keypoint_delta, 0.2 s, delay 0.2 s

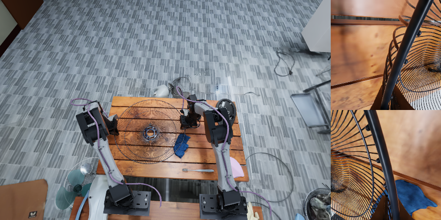R 94 1047 509, -40 91 -9, 91 40 8, 3. L -303 1049 472, 43 89 -17, 90 -42 10, 3. Camera 1112, -1 85 52, 100 1 0

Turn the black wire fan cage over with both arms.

R497397504498500547490496550 L496389494490508551498503555
